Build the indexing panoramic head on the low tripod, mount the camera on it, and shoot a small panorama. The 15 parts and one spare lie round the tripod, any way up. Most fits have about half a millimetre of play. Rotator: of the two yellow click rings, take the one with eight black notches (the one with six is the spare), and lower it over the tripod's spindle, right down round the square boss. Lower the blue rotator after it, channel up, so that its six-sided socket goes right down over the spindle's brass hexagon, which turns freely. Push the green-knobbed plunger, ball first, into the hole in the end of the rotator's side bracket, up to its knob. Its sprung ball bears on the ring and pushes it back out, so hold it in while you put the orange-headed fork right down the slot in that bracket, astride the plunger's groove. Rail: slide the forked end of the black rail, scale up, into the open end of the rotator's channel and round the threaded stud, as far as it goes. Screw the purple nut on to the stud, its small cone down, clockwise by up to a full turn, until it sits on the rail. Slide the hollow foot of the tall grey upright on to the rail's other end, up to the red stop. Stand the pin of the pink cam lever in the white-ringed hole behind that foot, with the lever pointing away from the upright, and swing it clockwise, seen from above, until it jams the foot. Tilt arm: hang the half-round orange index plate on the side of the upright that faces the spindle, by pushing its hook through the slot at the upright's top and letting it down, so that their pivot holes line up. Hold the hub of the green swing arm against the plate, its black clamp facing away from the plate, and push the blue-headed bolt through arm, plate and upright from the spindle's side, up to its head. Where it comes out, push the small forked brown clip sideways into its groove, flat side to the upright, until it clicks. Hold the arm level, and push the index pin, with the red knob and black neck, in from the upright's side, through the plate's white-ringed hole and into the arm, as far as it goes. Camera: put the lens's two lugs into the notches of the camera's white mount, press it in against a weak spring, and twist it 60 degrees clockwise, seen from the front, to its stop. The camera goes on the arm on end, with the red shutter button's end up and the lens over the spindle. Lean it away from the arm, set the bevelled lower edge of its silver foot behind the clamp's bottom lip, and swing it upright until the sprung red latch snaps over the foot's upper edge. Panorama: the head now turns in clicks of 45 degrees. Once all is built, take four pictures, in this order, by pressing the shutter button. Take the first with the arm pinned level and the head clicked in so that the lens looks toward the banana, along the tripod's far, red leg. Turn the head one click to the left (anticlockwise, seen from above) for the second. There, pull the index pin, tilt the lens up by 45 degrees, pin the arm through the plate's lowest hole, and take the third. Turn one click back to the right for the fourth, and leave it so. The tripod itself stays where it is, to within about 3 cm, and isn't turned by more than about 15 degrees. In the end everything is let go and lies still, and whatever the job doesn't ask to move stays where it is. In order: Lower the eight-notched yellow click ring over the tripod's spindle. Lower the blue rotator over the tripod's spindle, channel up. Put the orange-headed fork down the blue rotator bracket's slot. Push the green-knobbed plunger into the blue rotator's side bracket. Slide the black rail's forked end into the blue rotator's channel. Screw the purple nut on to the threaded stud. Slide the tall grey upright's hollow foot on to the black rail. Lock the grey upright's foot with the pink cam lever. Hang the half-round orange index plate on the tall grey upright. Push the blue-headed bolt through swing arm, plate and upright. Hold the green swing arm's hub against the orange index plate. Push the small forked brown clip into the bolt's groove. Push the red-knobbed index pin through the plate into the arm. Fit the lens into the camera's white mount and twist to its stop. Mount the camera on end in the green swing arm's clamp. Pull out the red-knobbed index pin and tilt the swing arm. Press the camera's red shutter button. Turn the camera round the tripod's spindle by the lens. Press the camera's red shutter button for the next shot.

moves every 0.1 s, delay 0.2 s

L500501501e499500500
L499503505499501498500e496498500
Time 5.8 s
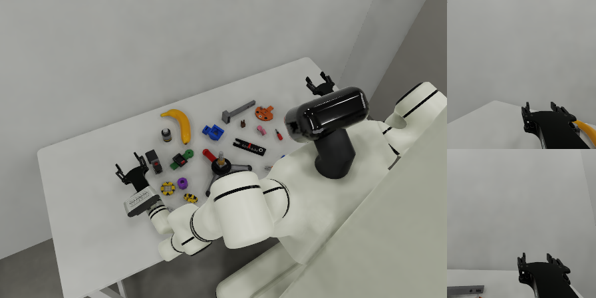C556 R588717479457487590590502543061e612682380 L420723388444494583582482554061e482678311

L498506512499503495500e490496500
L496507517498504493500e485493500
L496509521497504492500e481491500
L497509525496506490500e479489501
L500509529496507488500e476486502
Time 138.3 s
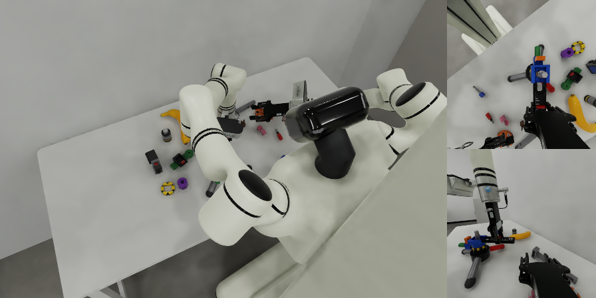C556 R526733446408534517518500598046e619663404 L502733417500600510401498515036e485636362

L498500496
L498500494
L498500494
L498500494
L498500494
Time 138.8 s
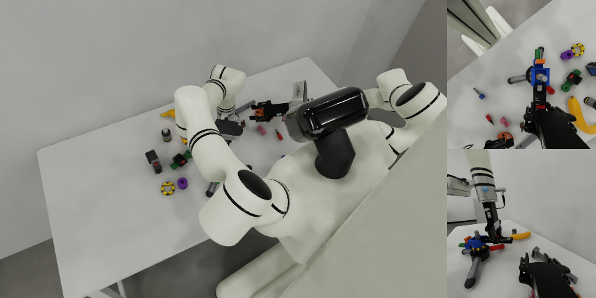C556 R526733446408534517518500598046e619663404 L501733415500600510401498515036e482635361

L498500494
L498500494
L498500494
L498500494
L498500493
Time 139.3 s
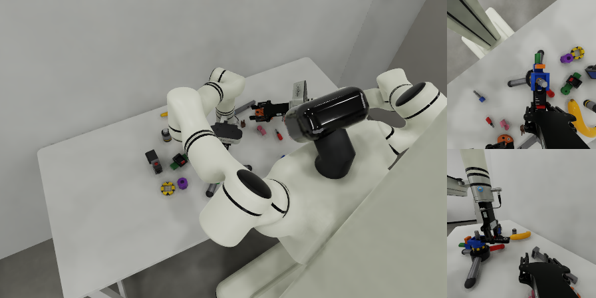C556 R526733446408534517518500598046e619663404 L501733412500600510401498515036e478635359

L498500493
L498500493
L499500495
L499500497
L499500497
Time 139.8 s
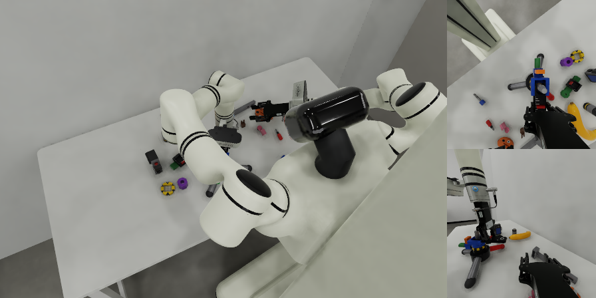C556 R526733446408534517518500598046e619663404 L500733409500600510401498515036e475635357

L499500497
L499500497
L499500497
L499500498
hold
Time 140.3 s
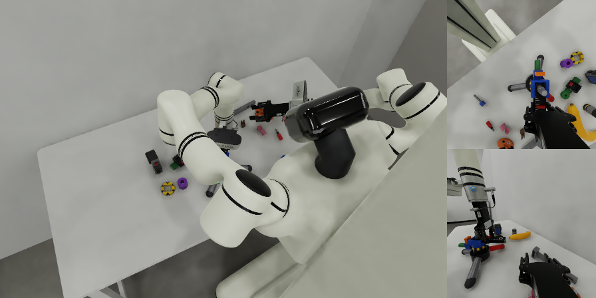C556 R526733446408534517518500598046e619663404 L500733407500600510401498515036e474634357

hold
hold
L499500499500500500514
L499500499500500500511
L499500499500500500509
hold
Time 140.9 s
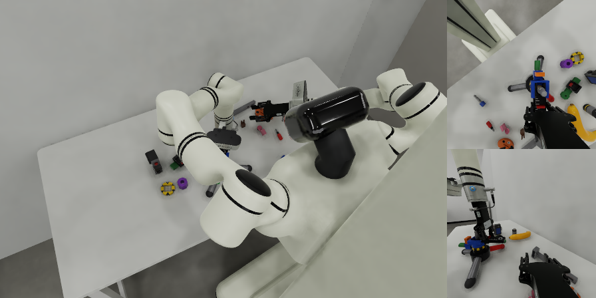C556 R526733446408534517518500598046e619663404 L500733407500599510401498515041e473634356

hold
hold
L500491500
L500482499
L494476499499506501500
L486475499498512502500
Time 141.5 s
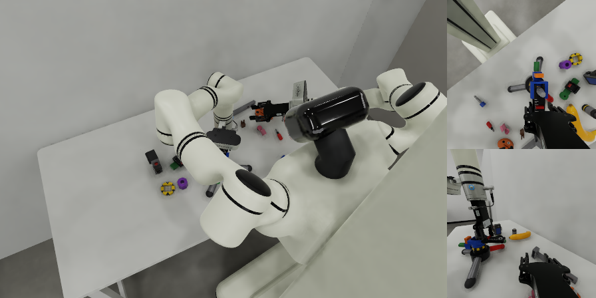C556 R526733446408534517518500598046e619663404 L500731406500600510401498515045e472633356

L480482501498514502500
L478489502498516502500
L477495499498516502500
L478498497498515502500
L477502493498515501500
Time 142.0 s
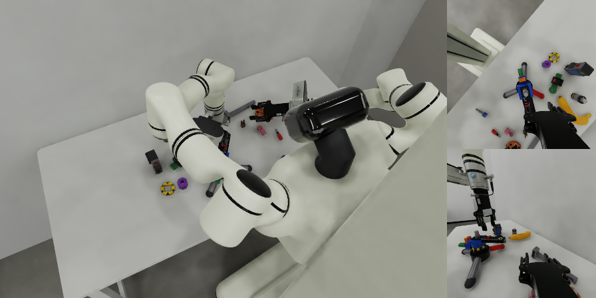C556 R526733446408534517518500598046e619663404 L491722406498600506409495541045e469628355

L477505490497516501500
L476511485497516501500e488498490
L478514481498516500500e486499487
L479515480499515499500
L479518478498514499500
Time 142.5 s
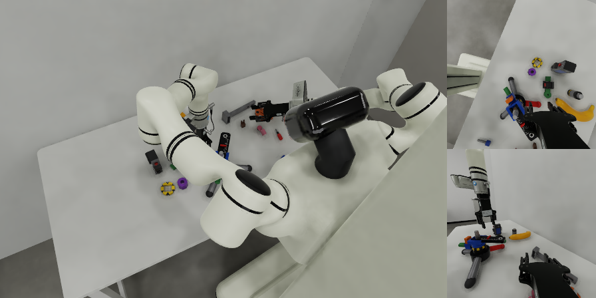C556 R526733446408534517518500598046e619663404 L479726400497600503427496568045e464627351

L485514483498509499500
L486514484499509499500
L484517481500513499500
L484516481499510499500
L488515485499507499500
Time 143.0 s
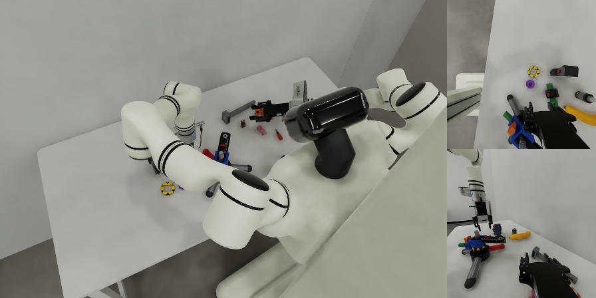C556 R526733446408534517518500598046e619663404 L470733391499600501446498584045e458630344

L490515488500507499500
L490514488499506500500
L492511491499504500500e498502496
L496508495500503499500
L499507499
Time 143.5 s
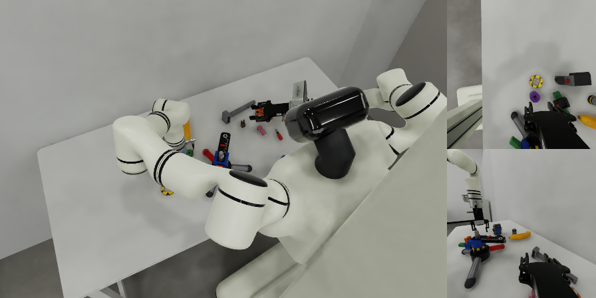C556 R526733446408534517518500598046e619663404 L464741384499600500459500591045e455634339

L498507500
L501508500
L501508499
L501508499500501500500
L500508500
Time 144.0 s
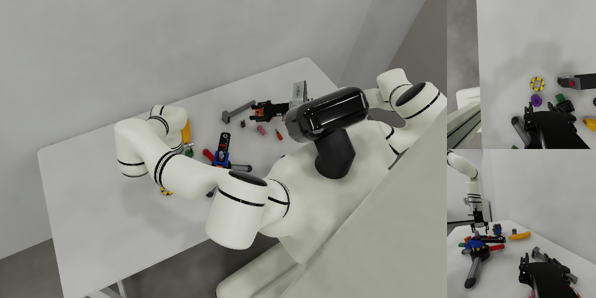C556 R526733446408534517518500598046e619663404 L463745383500600500460500592045e455636338

L501505500
L501502500
hold
hold
hold
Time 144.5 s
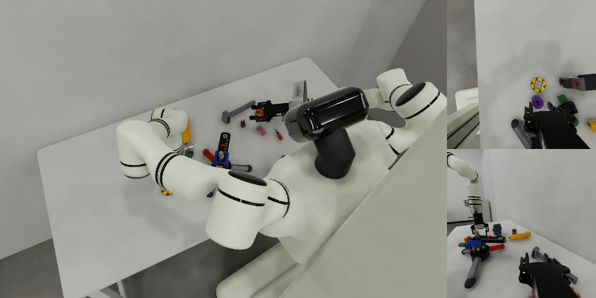C556 R526733446408534517518500598046e619663404 L463747382500600500461500592045e455637338

L501504501
L501506500
L502505499
L501505500
L500507501
L501505500
L502505499
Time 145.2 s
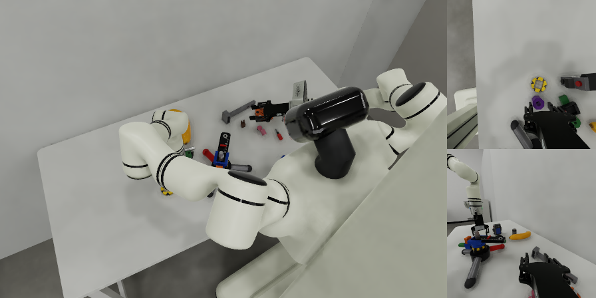C556 R526733446408534517518500598046e619663404 L463749383500600500461500592045e456639339

L501506500
L501505500
L501505500
L501507500
L501506499
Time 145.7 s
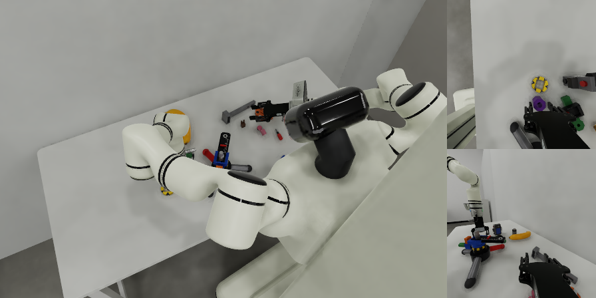C556 R526733446408534517518500598046e619663404 L464752383500600500461500592045e457641339

L501504499
L500504500
L500504500
L500505500
L500503500
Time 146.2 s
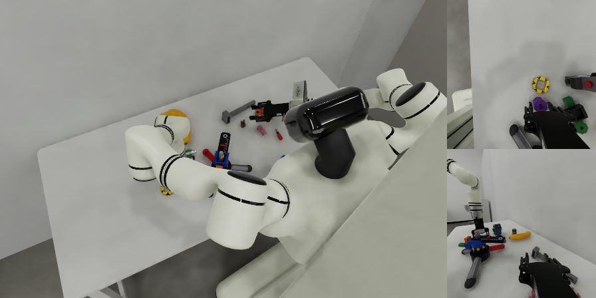C556 R526733446408534517518500598046e619663404 L464754383500600500461500592045e458642339

hold
hold
hold
L500500500500501500460
L500500500500501500460
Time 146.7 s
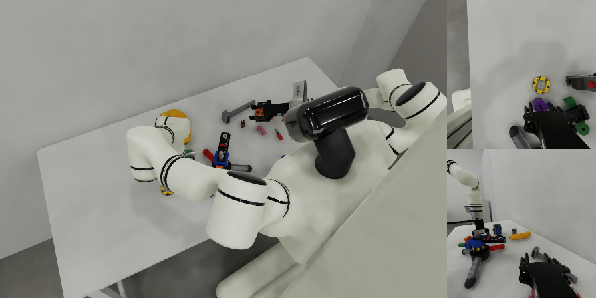C556 R526733446408534517518500598046e619663404 L464755383500600500461500592045e459643339

L500500500500500500467
L500500500500500500467
L500500500500500500467
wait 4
R502498498499501498500 L501491500
R504497496498503495500 L501482500
R509495497497504492500 L507474505
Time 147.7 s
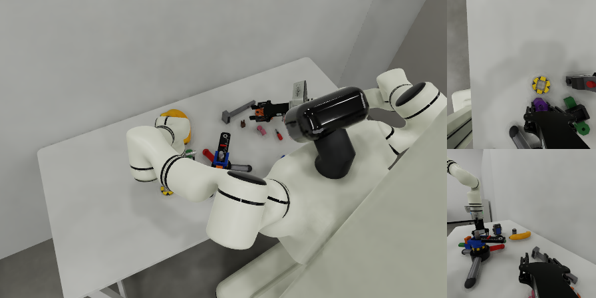C556 R526733446408535517518500598046e620662404 L464755382500600500461500592034e459642340

R512495496496505490500 L515471509501500500490
R511495497497504491500 L517474511
R511495496497504492500 L517476509501502500490
R511495496496505491500 L521475510
R510494494496506490500 L523474512501502499490
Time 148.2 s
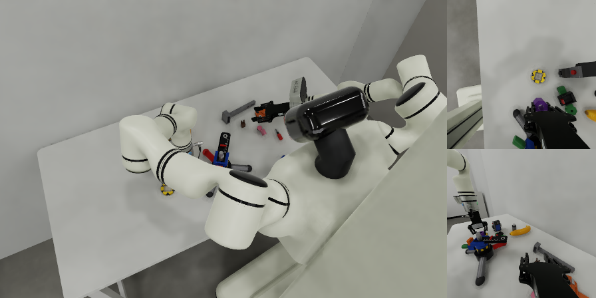C556 R529731442415548520524503597046e630652406 L471743384501600500461500592034e457635341

R510494495497506490500 L524474512
R509493494497505491500 L524474511
R510494494497505490500 L525474511501502499490
R508493494497506491500 L524474511
R507493494497506491500 L522475510501501499490
